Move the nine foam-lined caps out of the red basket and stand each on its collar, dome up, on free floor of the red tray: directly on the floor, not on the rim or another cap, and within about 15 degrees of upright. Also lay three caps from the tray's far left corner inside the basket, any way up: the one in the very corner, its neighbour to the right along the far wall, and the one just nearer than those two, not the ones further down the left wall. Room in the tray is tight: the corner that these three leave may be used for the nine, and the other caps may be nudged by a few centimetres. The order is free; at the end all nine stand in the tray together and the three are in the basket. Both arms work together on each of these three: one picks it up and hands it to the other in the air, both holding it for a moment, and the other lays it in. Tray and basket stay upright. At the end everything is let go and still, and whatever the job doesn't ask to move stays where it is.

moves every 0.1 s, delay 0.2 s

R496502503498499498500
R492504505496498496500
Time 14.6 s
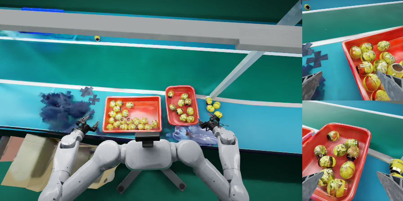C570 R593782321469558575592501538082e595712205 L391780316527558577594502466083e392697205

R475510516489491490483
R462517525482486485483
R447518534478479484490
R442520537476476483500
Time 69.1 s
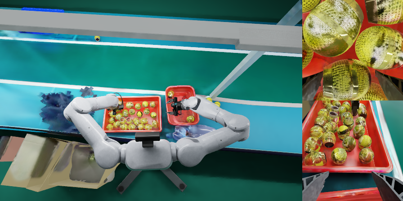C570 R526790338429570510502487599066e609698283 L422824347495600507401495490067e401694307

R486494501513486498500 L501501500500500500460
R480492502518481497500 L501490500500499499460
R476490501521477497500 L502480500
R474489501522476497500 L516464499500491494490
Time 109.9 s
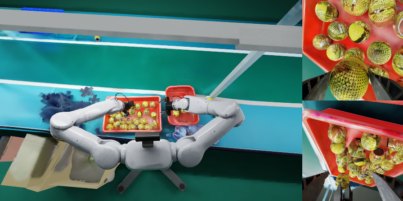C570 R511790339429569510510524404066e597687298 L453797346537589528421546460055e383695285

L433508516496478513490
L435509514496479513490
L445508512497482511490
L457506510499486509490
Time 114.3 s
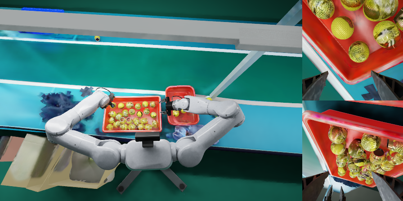C570 R512790339429569511510524404066e597687298 L414796355500596527438521424064e381693280

hold
hold
hold
hold
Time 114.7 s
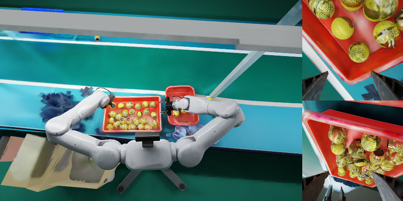C570 R512790339429570511510524404066e597687298 L414796355500596527438521424064e381693280

done
